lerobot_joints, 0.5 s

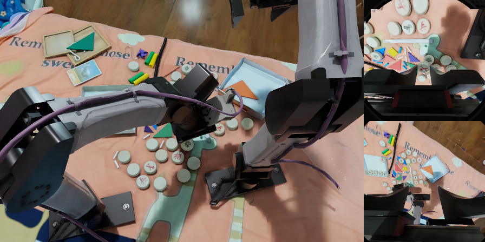R joints -11 86 111 -88 -4 -9, 276 -253 319, 45 -2 -89, -2 -100 1, 87. L joints -62 92 56 -33 6 26, 152 -82 68, 9 -38 -92, -100 -4 -8, 36. Camera -123 4 716, 43 -11 -90, -24 -97 0
{"right_j1.pos": -11.4, "right_j2.pos": 86.4, "right_j3.pos": 111.2, "right_j4.pos": -88.0, "right_j5.pos": -4.3, "right_j6.pos": -9.5, "right_grip.pos": 100, "left_j1.pos": -62.1, "left_j2.pos": 91.7, "left_j3.pos": 56.3, "left_j4.pos": -32.5, "left_j5.pos": 5.6, "left_j6.pos": 25.6, "left_grip.pos": 41}

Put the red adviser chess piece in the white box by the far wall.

{"right_j1.pos": -11.4, "right_j2.pos": 86.4, "right_j3.pos": 111.2, "right_j4.pos": -88.0, "right_j5.pos": -4.3, "right_j6.pos": -9.5, "right_grip.pos": 100, "left_j1.pos": -48.8, "left_j2.pos": 84.7, "left_j3.pos": 51.6, "left_j4.pos": -33.5, "left_j5.pos": 5.2, "left_j6.pos": 44.9, "left_grip.pos": 0}
